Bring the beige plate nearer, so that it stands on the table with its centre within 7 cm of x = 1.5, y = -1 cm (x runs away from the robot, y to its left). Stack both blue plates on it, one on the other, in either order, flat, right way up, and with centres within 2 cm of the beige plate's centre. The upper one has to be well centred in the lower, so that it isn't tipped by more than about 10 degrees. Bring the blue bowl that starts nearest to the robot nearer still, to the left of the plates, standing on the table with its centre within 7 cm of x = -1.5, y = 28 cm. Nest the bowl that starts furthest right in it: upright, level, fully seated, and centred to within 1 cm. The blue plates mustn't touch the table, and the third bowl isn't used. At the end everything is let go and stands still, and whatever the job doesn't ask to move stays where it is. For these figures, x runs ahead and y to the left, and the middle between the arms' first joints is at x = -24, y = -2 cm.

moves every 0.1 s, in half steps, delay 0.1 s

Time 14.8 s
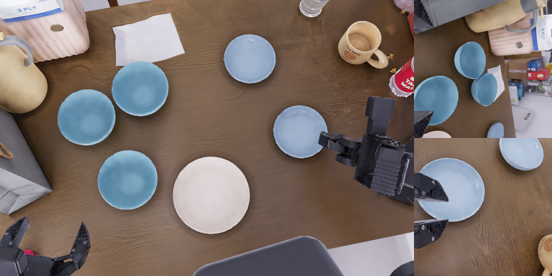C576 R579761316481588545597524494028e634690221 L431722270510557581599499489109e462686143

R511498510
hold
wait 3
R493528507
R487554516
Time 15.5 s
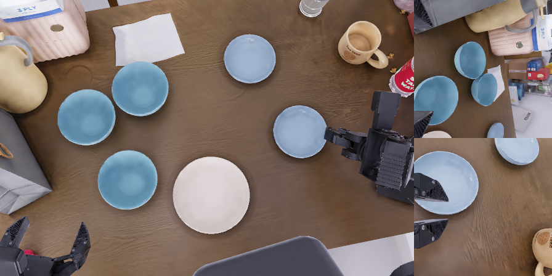C576 R582762319482587545597523494028e635690223 L431722270510557581599499489109e462686143

R482558513
R484548512
R491526507500500500472
R496508501500500500472
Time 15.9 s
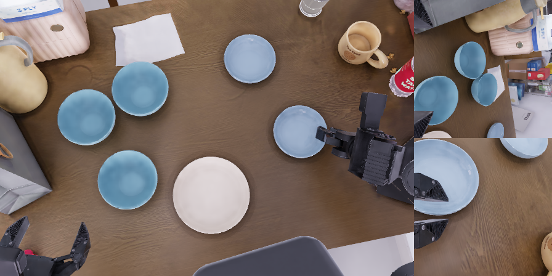C576 R580771321482588545597523494028e632694225 L431722270510557581599499489109e462686143

R498500502500500500482
hold
hold
hold
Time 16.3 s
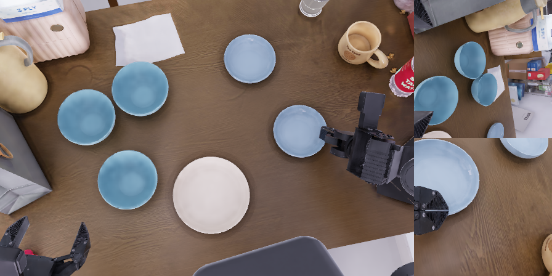C576 R579772322482588545597523494002e631695226 L431722270510557581599499489109e462686143

R497476495
R493450493
R483440491
R474446486
R480470489
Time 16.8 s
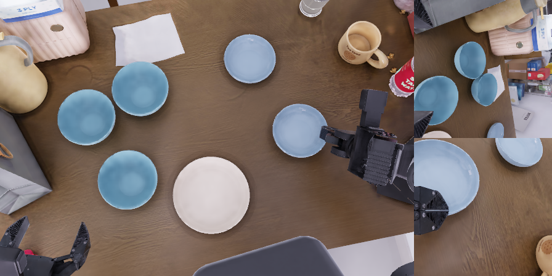C576 R577764320483588544597522494002e632693225 L431722270510557581599499489109e462686143

R492490499
hold
hold
R480498487
R460498471
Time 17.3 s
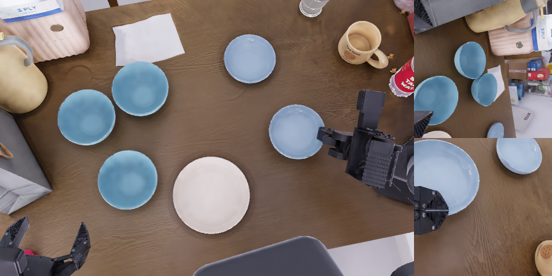C576 R575761319482588544597523494002e632693225 L431722270510557581599499489109e462686143

R427498450
R411498437
R394498427
R388498424
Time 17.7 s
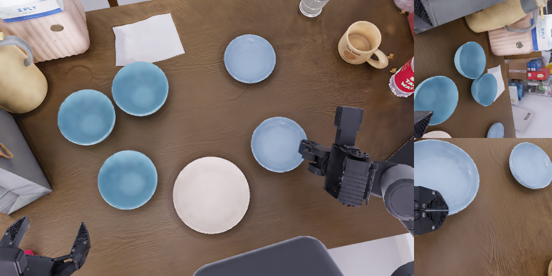C576 R561761309484588545598521494002e625699220 L431722270510557581599499489109e462686143

R383498421
R381498421e418542453
R385502421e415536450
R387506422
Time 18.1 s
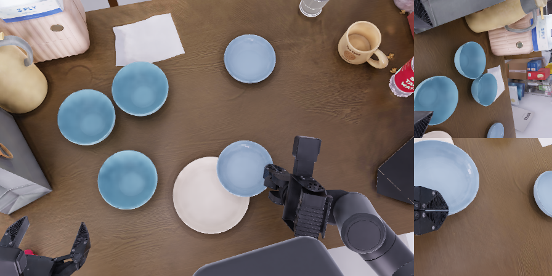C576 R540761294484588546598521494002e612707211 L431722270510557581599499489109e462686143

R409522435
R427538448
R462542470
R484536483
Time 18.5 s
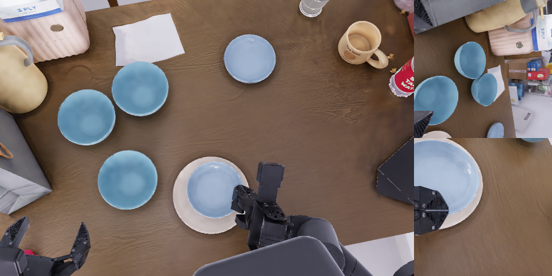C576 R523766283483587545597522494002e601711205 L431722270510557581599499489109e462686143

R500522498
R501512496e510500512
R500504498500500500514e514500516
R498502500500498500513
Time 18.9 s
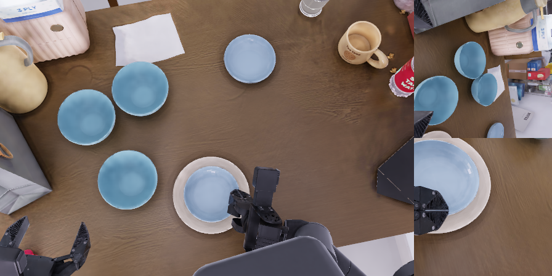C576 R522770282482588545597523494002e601711205 L431722270510557581599499489109e462686143

R498502500500500500510
hold
hold
hold
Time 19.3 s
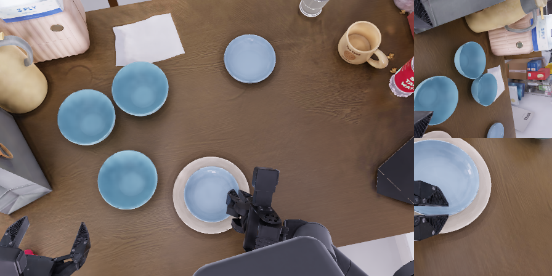C576 R522770282482588545597523494013e602711206 L431722270510557581599499489109e462686143

hold
R504478501
R506456501
R515438523
R522432540
R533452588504500501515
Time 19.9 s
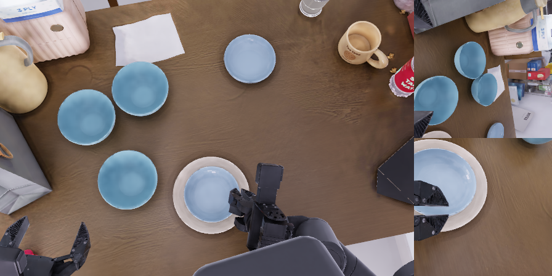C576 R524762283482589543597522494013e602711209 L431722270510557581599499489109e462686143

R539478624504500501515
R550494644505502497510
R548498643
R547498641
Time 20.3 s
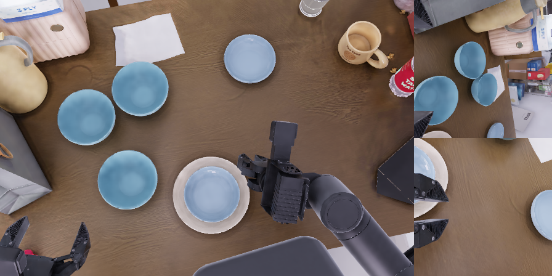C576 R531759305481588543597523495027e603713225 L431722270510557581599499489109e462686143

R547498641
R547498641
R547496639
R547496639
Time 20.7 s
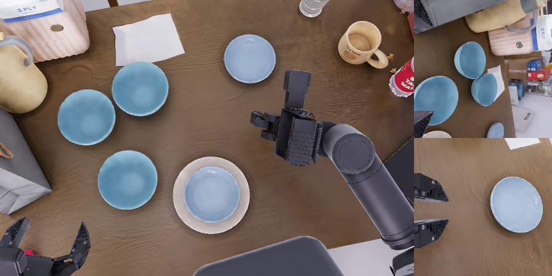C576 R539760332482588543597523495027e603711244 L431722270510557581599499489109e462686143

R545496639e483470593
R543496628e478468586
R534494617
R528494589
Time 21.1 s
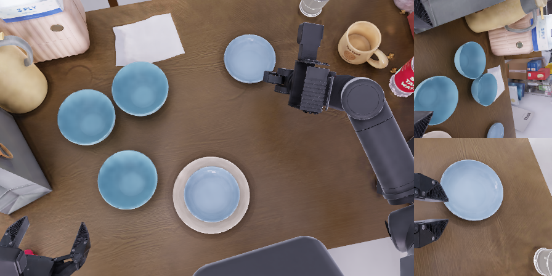C576 R548761358482588544597523495027e601705262 L431722270510557581599499489109e462686143

R522492568
R511496534
R504496513
hold
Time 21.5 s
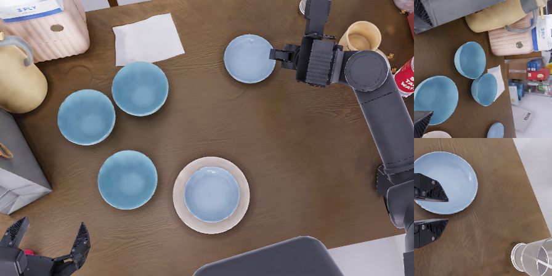C576 R551760369482588545597523494027e599699271 L431722270510557581599499489109e462686143

hold
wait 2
R495526507
R486554514
R482558509
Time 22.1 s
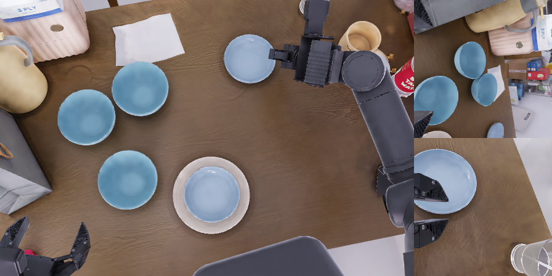C576 R551764370482588545597522495027e598699272 L431722270510557581599499489109e462686143

R485548508
R493524507500500500473
R496506501500500500473
R498498502502502502483
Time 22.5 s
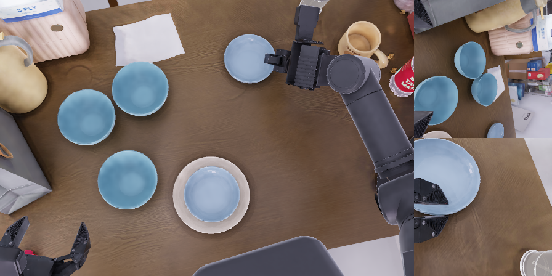C576 R549772371482588544597522495010e595699273 L431722270510557581599499489109e462686143

hold
hold
hold
R498472498
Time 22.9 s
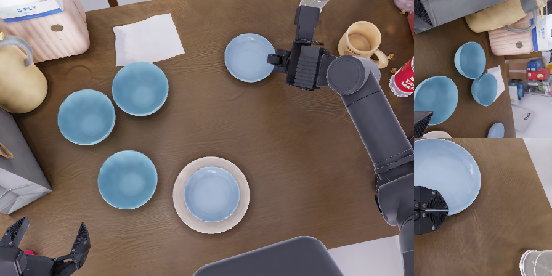C576 R549772371482588545597523494002e595700272 L431722270510557581599499489109e462686143

R497446491
R495440483
R492450472
R493476479
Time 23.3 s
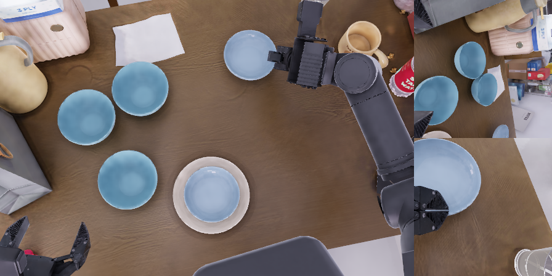C576 R548763370482587545597523494002e597700271 L431722270510557581599499489109e462686143

R499494494e493508495
hold
hold
hold
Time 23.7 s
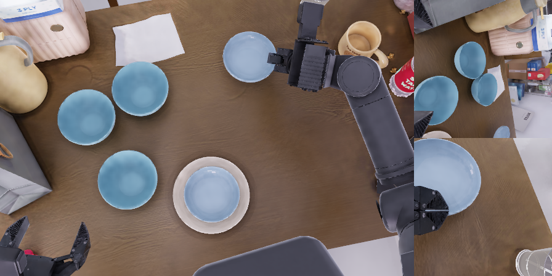C576 R547761367482587545597523494002e596702269 L431722270510557581599499489109e462686143

hold
R491498470
R483494443
R470496406498498500499
R468496384
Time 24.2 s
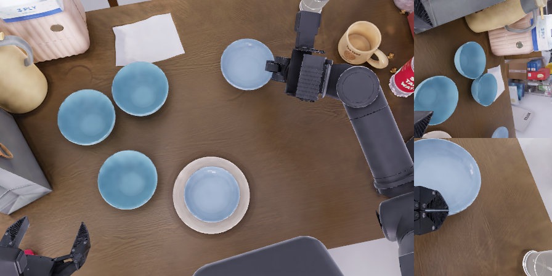C576 R546759362482587545597523494002e597704265 L431722270510557581599499489109e462686143

R460498366500498500499
R459500360
R456502355498500500499
R458504354
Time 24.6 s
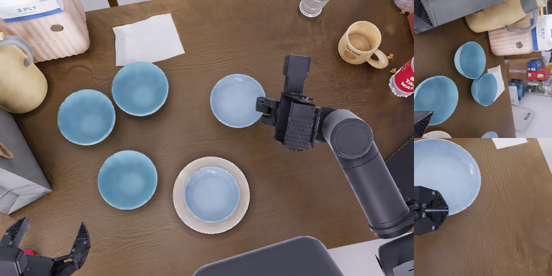C576 R539758337483587546598521494002e598712246 L431722270510557581599499489109e462686143

R454504353
R456506351498498500499
R455508351e512492401
R455508351496498499499e511484403
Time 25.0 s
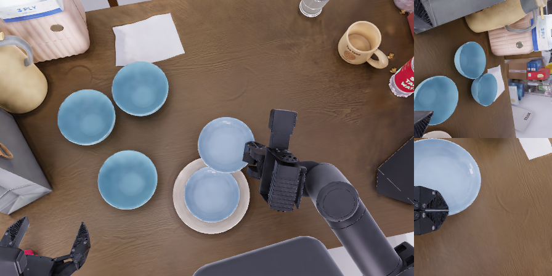C576 R530758306485587546598520494002e597715222 L431722270510557581599499489109e462686143

R463524373
R466538393
R480542436
R489540468
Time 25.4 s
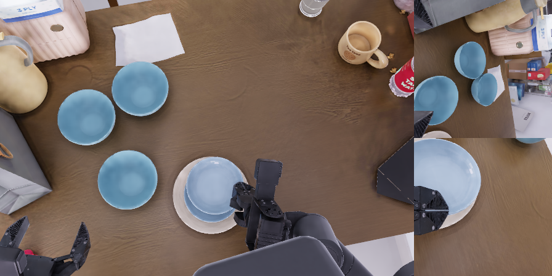C576 R524762285486587546598519494002e599712206 L431722270510557581599499489109e462686143

R499528492
R499516492
R499506496500500500514
R501504496500500500513e510500512
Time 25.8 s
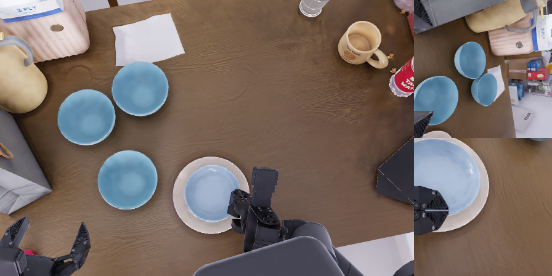C576 R523767282485588545598520494003e599711204 L431722270510557581599499489109e462686143

R500504498498498500510e510500514
hold
hold
hold
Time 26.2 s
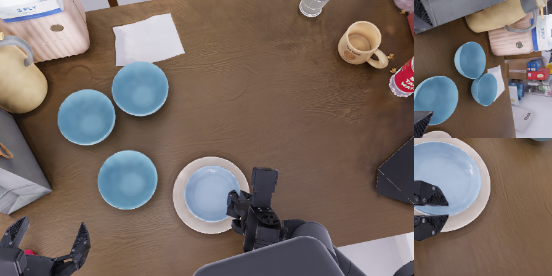C576 R523767281485588545598520495014e601711205 L431722270510557581599499489109e462686143

hold
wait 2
R502478498 L524518504503512505460
R506456499 L545538507505526509460
R517436509508502501500 L572564505498538510460e426450480
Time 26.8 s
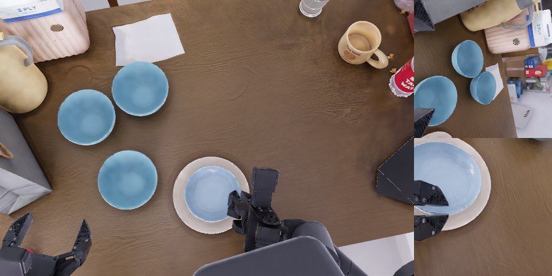C576 R524765281485589544598519495014e601711206 L434723271513556582598503483095e459684143

R530430515512502500500 L584572509498544514460e401460497
R563442526512502500540 L590576506487546516460
R589454542514504500540 L588576506481544517468
R600468548517504497540e564458480 L587566514476546525482
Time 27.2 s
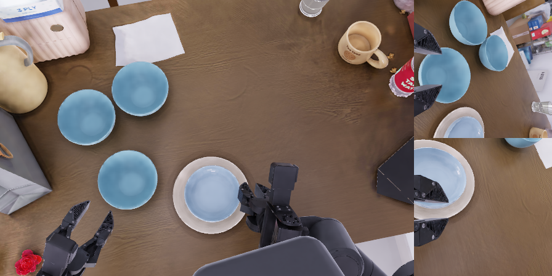C576 R532752285485585551598520495033e608708205 L449738272530563572588512453041e441679145

R591476543514504498540e555456474 L585568513469544530493
R574484530509504497540 L574546516476538527500
R559488525509502497540 L562534516482530524500
R528492513504500499528 L535516512492516513500
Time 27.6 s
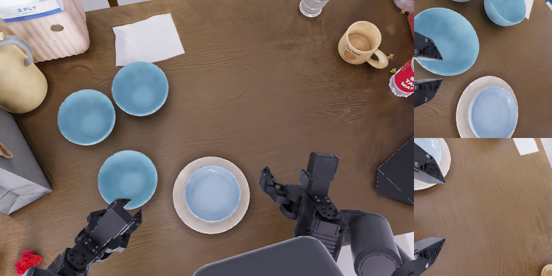C576 R549748294487580559598520495086e619700203 L464751274532582548569515429029e417685166

R512498502500502498515 L515498508500506502500
R500498500500500500506 L502498502
hold
hold
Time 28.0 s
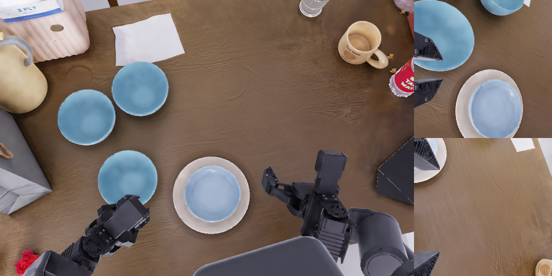C576 R551747295488580559598519494108e621698202 L467752275531584545565516426029e413687175

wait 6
L506526511
L513552522
L511556522
L507548517
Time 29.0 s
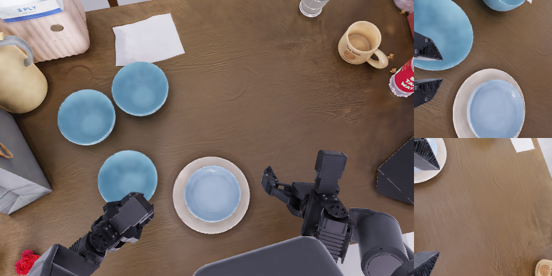C576 R551747295488580559598519494108e621698202 L468757277532584545565515425029e414690177

L503526509500500502472
L500508502500500502472
L499500504502500500482
hold
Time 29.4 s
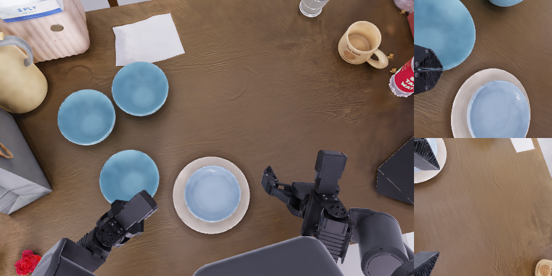C576 R551747295488580559598519494108e621698202 L469763279531584545565516425003e415692179

hold
hold
L495478495
L491454491
